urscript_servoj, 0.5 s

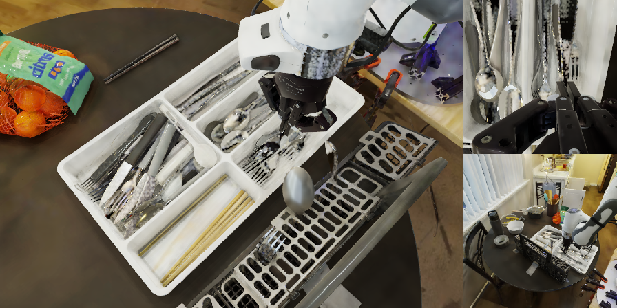R joints -17 5 23 -154 -4 159 5, 407 43 84, 0 -1 -100, -8 100 -1, 6. Camera 668 192 536, -31 -34 -89, -75 66 0
servoj([-0.3044, 0.0801, 0.4017, -2.6913, -0.0633, 2.7737, 0.0881])
rq_move(237)

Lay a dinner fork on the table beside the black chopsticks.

servoj([-0.3729, 0.0313, 0.3809, -2.6723, 0.0177, 2.7120, -0.0642])
rq_move(255)
